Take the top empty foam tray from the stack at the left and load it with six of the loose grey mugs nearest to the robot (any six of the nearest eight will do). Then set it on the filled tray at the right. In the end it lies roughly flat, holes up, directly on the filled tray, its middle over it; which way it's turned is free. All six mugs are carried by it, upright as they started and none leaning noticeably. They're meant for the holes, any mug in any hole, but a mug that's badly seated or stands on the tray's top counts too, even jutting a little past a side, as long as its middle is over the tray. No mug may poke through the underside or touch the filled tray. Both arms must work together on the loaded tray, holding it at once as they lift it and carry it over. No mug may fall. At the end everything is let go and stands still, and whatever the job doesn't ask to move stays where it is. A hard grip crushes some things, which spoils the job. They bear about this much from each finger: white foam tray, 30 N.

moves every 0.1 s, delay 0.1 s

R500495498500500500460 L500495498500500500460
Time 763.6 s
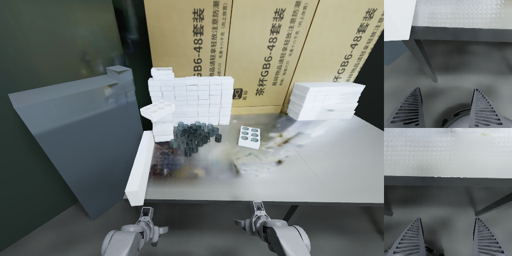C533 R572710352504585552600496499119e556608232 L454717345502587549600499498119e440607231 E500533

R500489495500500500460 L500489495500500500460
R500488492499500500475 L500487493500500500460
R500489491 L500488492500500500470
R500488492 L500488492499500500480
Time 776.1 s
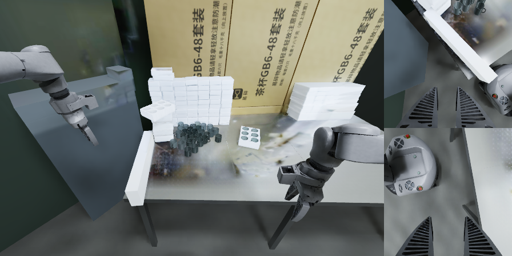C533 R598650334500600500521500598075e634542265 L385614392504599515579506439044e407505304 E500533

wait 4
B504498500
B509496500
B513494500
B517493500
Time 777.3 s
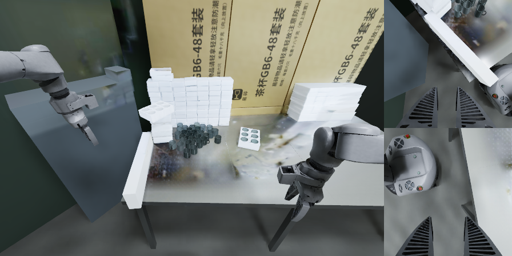C533 R602653335500600500522500598075e637545266 L389616396505599516578506438044e410508307 E500533

B521491500
B521491500
B521491500
B521491500
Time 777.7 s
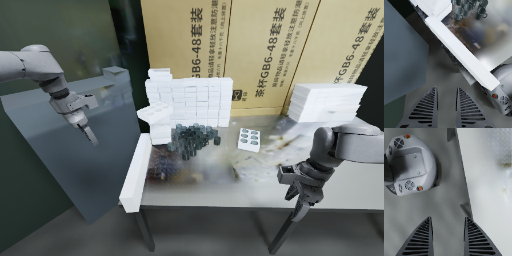C534 R595654335500600500522500598075e631546266 L382618396505599516578506438044e404509307 E500533

B521491500
B521491499
B521490499
B521490500
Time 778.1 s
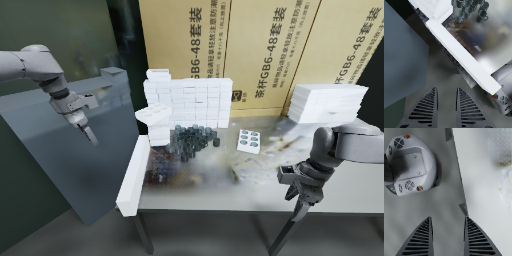C534 R597652332500600500521500598075e632544263 L383615392505599516578506438044e405507303 E500533

B521490500
B521491500
B521491499
B520491499
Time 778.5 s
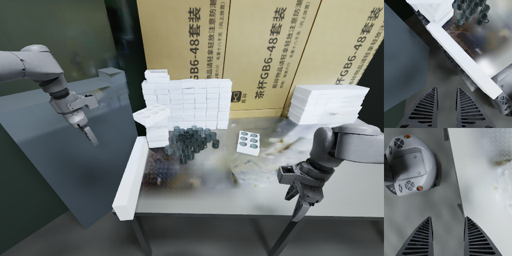C533 R596648333500600500522500598075e632540263 L383611393505599516578506438044e405503304 E500533

B520491499
B520491500
B521491500
B521491499
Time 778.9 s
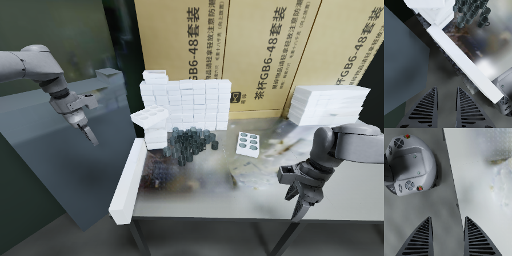C533 R596651331500600500522500597075e631543262 L383615393505599515578506437044e404506304 E500533

B521491499
B521491500
B521491500
B521490499
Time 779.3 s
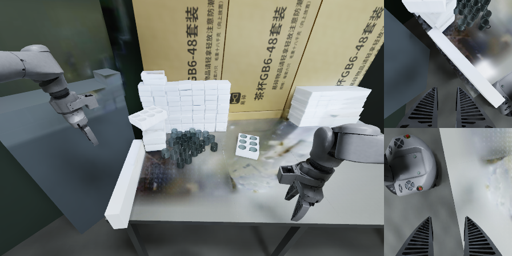C533 R597652337500600500522500597075e632544268 L384615399505599515578506437044e405507310 E500533

B521490499
B521490499
B521491500
B521491500
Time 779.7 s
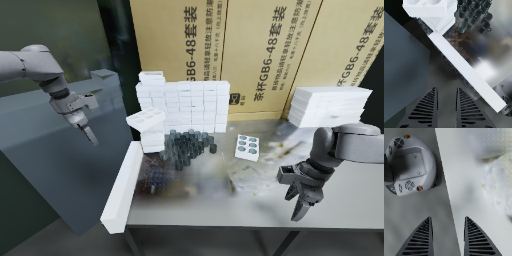C534 R598654332500600500522500598075e633547262 L385618393505599516578506438044e406509305 E500533

B520491500
B520491500
B520491499
B521491499
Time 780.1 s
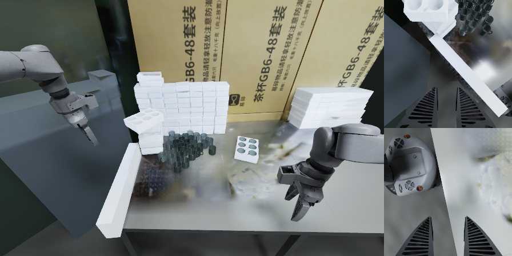C533 R597652337500600500521500598075e633544268 L383615395504599516579506439044e406507307 E500533

B521491499
B521491500
B521491500
B521491500
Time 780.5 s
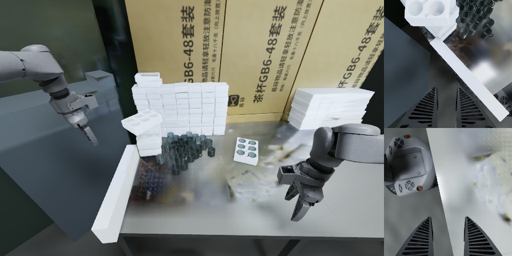C533 R596651334500600500522500598075e631544264 L383615394505599516578506438044e404507305 E500533

B521491499
B521490499
B520490500
B520490500
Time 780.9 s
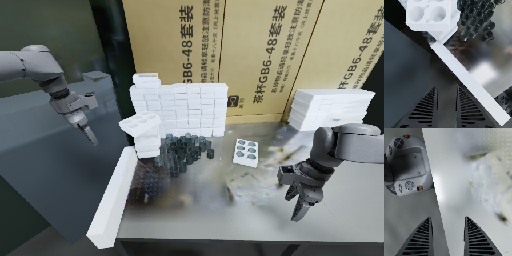C533 R597652333500600500521500598075e633544264 L383615392504599516579506439044e406507304 E500533

B520491500
B521491500
B521491499
B521491499
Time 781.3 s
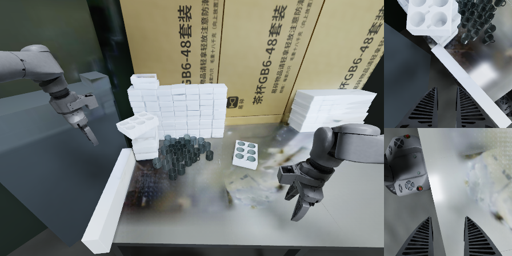C533 R598651338500600500521500598075e634543269 L384614396504599516579506439045e407506308 E500533

B521491499
B521491499
B521491500
B521491500
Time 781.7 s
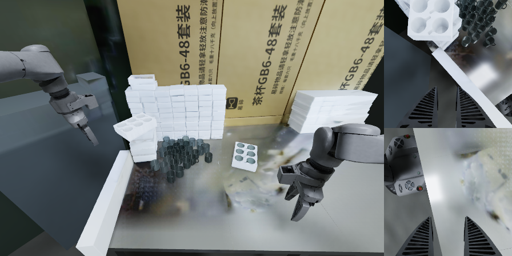C534 R596651334500600500521500598075e631543265 L383615394505599516578506438045e405506306 E500533

B521491500
B521491500
B520491499
B520490499
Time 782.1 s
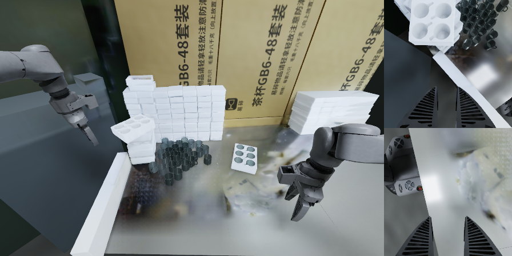C534 R597652335500600500521500598075e633545266 L383616393504599516579506439045e406508304 E500533

B520490499
B521490500
B521491500
B521491500
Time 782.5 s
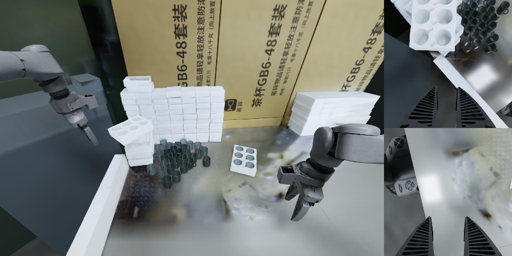C533 R598650334500600500523500597075e632542265 L385613397505599515577506437045e406505308 E500533

B521491500
B521491499
B521491499
B521491499
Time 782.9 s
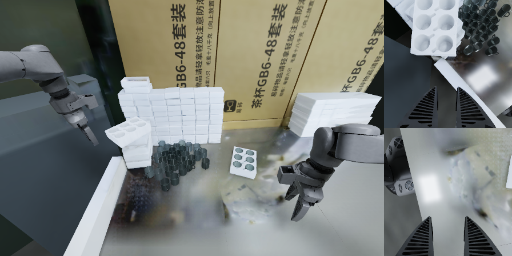C533 R593649333500600500522500598075e628541264 L380612394505599516578506438045e401504306 E500533

B521491500
B520491500
B520491499
B520491499
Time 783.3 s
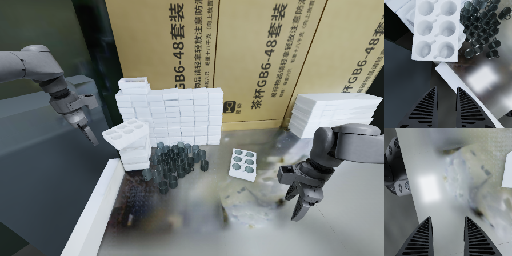C534 R596652332500600500522500597075e631544262 L384616394505599515578506437045e405507305 E500533

B521491499
B521491500
B521490500
B521490500
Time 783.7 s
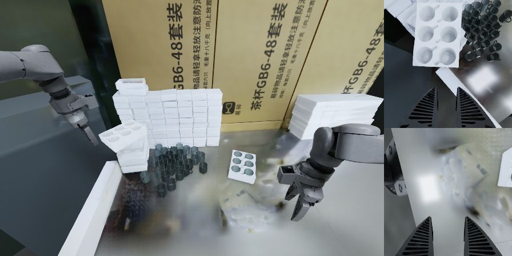C533 R599655333500600500521500598075e635547264 L385619391504599516579506439045e407510303 E500533

B521490500
B521491499
B521491499
B521491499
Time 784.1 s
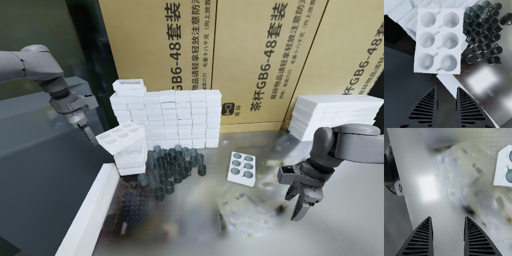C533 R601648331500600500520500598075e637541262 L387612388504599516579506439045e410504300 E500533

B521491500
B521491500
B521491500
B520491500
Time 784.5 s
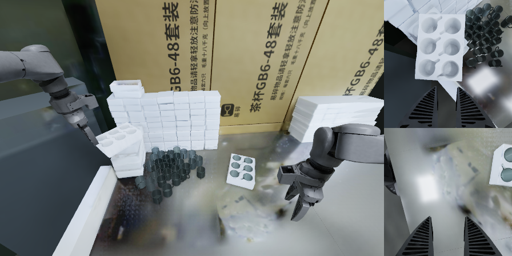C533 R597651332500600500522500598075e632544262 L384615393505599516578506438045e406507305 E500533

B520491499
B520491499
B521491499
B521491499
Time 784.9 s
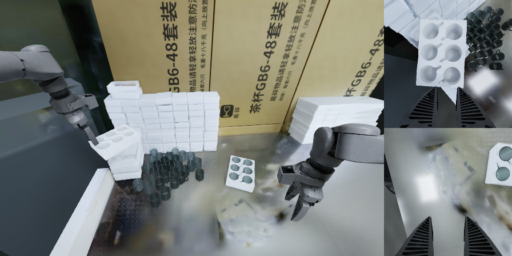C533 R596652333500600500522500598075e631545263 L383616393505599516578506438045e404508305 E500533

B521490500
B521490500
B521490500
B521491500
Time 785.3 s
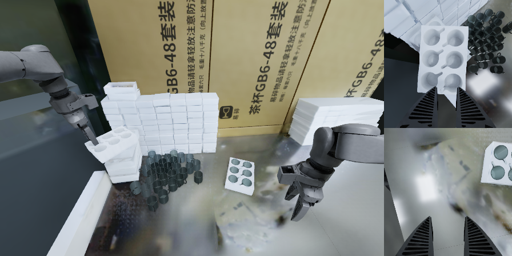C533 R596651334500600500521500598075e632543264 L383615393505599516578506438045e405506305 E500533

B521491499
B521491499
B520491500
B520491500
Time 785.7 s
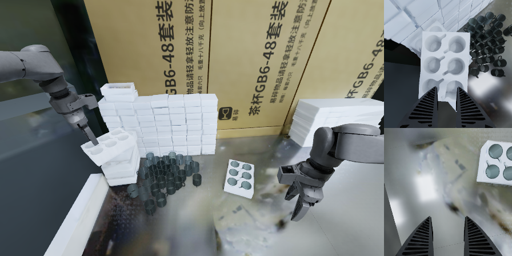C535 R594654333500600500521500598075e629546264 L380618393505599516578506438045e402509304 E500533

B520491499
B521491499
B521491500
B521491500
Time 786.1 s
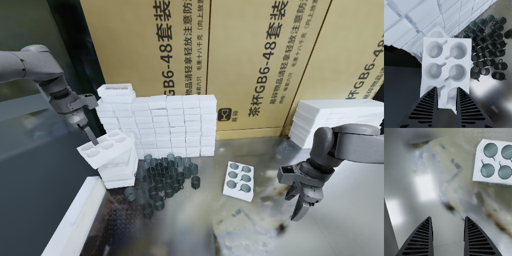C533 R598652334500600500521500598075e634544264 L385616393505599516579506438045e407507304 E500533

B521491499
B521491499
B521491500
B521491500
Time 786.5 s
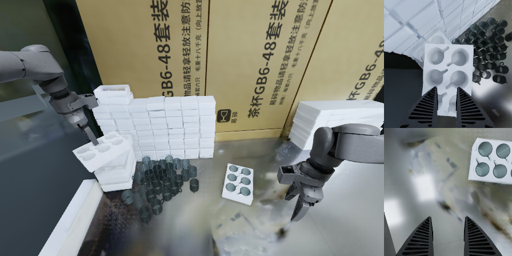C533 R593650335500600500521500598075e629542266 L379613393504599516579506439045e402505305 E500533

B521490499
B516492500
B511494500
B507496500
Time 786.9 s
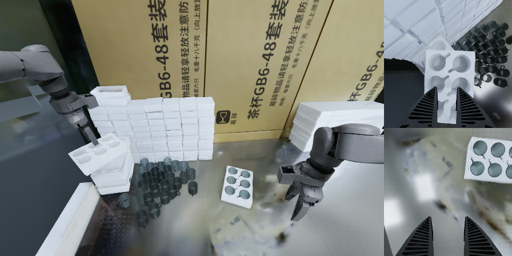C533 R598652333500600500521500598075e634544264 L385615393505599516578506438045e407507304 E500533

hold
hold
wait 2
L500506500
L500512499
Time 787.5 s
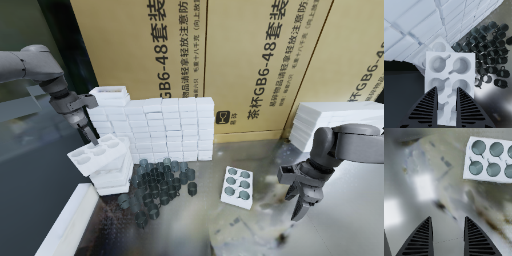C533 R598650333500600500521500598075e633543264 L384614392504599516579506439045e406506304 E500533

L500516499499501500500
L500517498
L501517499
L501513499
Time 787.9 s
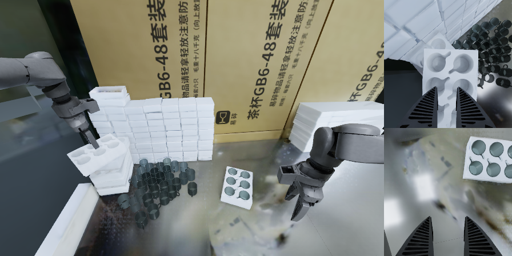C533 R598650333500600500521500598075e633543264 L383620391504599515578506438045e407508304 E500533

L501511499
L501511500
L501512500
L500512500
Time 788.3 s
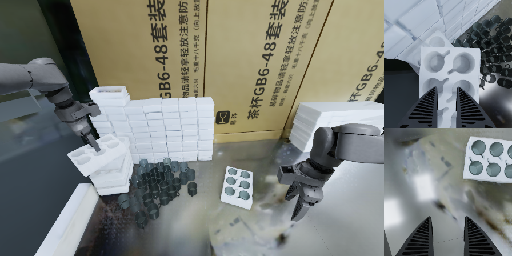C533 R598650333500600500521500598075e633543264 L383624391504599515578506438045e406510305 E500533

L501512500500501499495
L501512500500501499495
L501510500500500500495
L502509500500500500495
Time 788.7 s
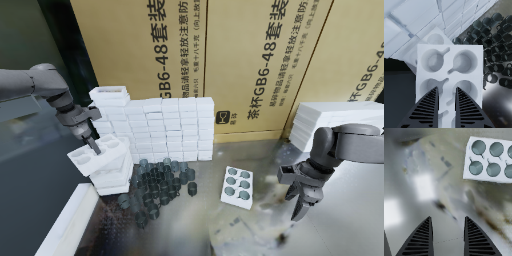C533 R598650333500600500521500598075e633543264 L383628391504599515578506437039e407513306 E500533

L503506500500500500495
L502503500500500500495e503498502
L501501500500500499495e503497502
L501497504501500500495
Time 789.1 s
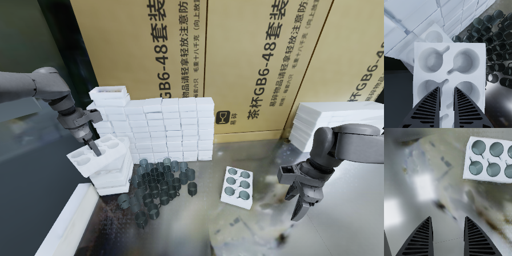C533 R598650333500600500521500598075e633543264 L383631391504599514578506437031e407513306 E500533

L501499502500500500495
L501500500500500500495
L500501499500500500495
L499501500500500500495
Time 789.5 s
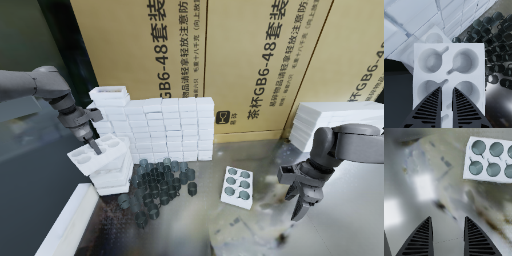C533 R598650333500600500521500598075e633543264 L384630391504599515577506437024e407513306 E500533

L499500500500499500495
L501500500500500500495
L501501500500500500495
L499498500500500500508
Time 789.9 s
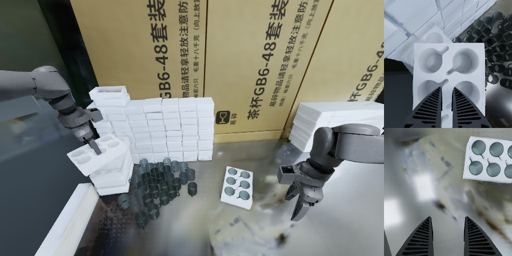C533 R598650333500600500521500598075e633543264 L384630391504599515578506437023e407512306 E500533

L499495500
L500490500
L499486500
L499489500
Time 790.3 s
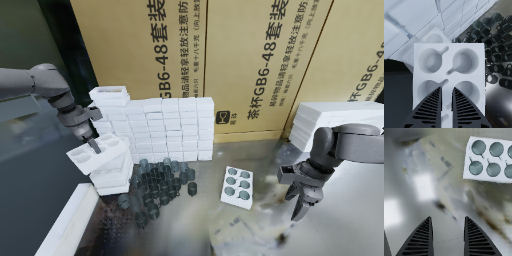C533 R598650333500600500521500598075e633543264 L384627391505599515577506437024e407511306 E500533

L499489500
L499487500
L498489500
L498494500
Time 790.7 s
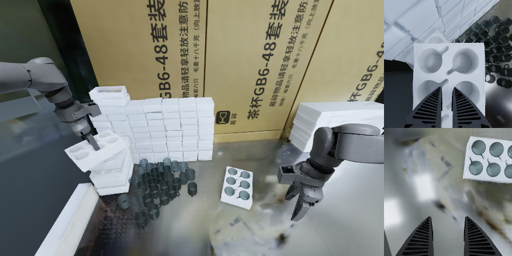C533 R598650333500600500521500598075e633543264 L384623391505599515577506437024e407509305 E500533

L499498500
hold
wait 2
L503498501e500498499
L516491506502501499500e499492497
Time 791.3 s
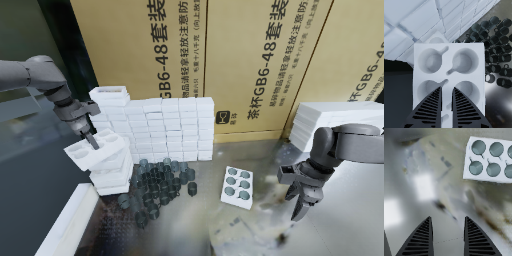C533 R598650333500600500521500598075e633543264 L384622391504599515578506437024e407508305 E500533

L533484510504502498500e499483493
L544475510505502497500e498475490
L552470503504502497500e498471486
L554469492503502498500e498468483
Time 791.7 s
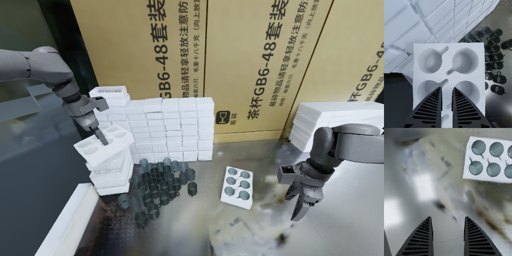C533 R598650333500600500521500598075e633543264 L398616393508598519577506436024e407501302 E500533

L552471480501503500500e497467480
L546474470499503501500e497469479
L538480461498503502500e497473478
L527484460497503503500e497477479
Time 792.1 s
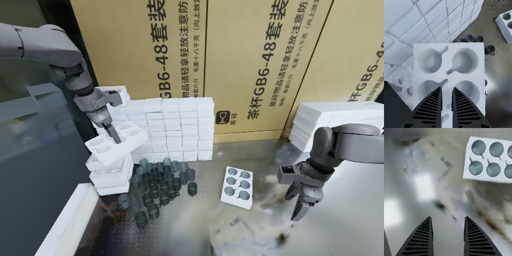C533 R598650333500600500521500598075e633543264 L418607383508598518574506433024e406490295 E500533

L519487467498503502500e498482484
L510493479499502501500e498489489
L504495493e499496495
L501498498
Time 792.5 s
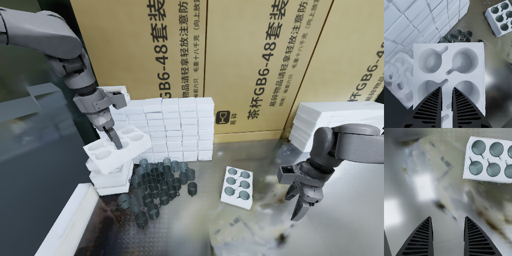C533 R598650333500600500521500598075e633543264 L424604371506599515572506431024e405483289 E500533

hold
hold
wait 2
L506504501500501501500e504500505
L519515503500504501500e512500513
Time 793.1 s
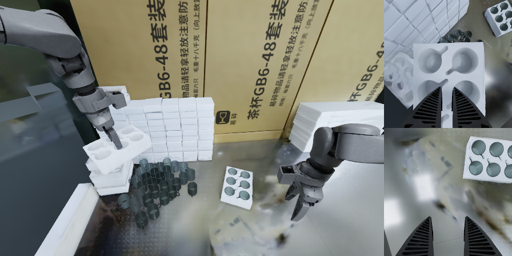C533 R598650333500600500521500598075e633543264 L424603371506599515572506431024e406483289 E500533

L539531505499509501500e522502523
L559547504499513500500e532506533
L576561497499514499500e542511539
L586573487499513498500e550517542
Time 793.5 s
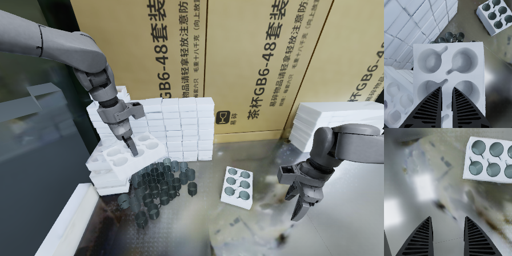C533 R598650333500600500521500598075e633543264 L442617372508599514563506423024e415485298 E500533

L592581476499511497500e557524542
L592584464499508497500e562532539
L585584453499504497500e564538533
L572581445498501499500e563542525
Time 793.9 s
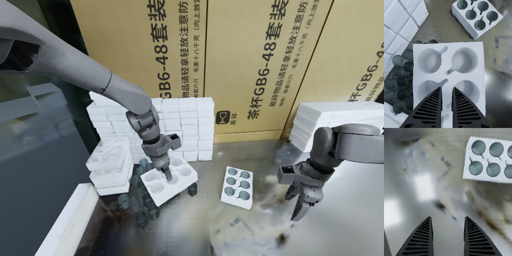C533 R598650333500600500521500598075e633543264 L477648362513598513555503417024e437495313 E500533

L557573443499498501500e560543517
L542563445499497502500e554541510
L529550451500497503500e545535504
L519536462500497503500e534527500
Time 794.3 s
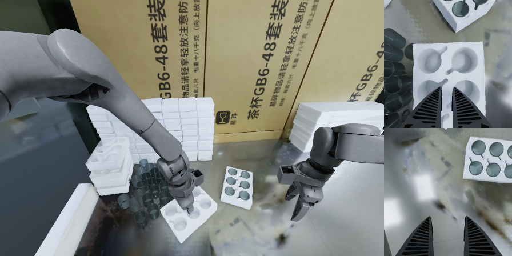C533 R598650333500600500521500598075e633543264 L496675342511599513560504420024e458510319 E500533

L511522475e520517499
L505510490e509508500
L503503497
L503501499
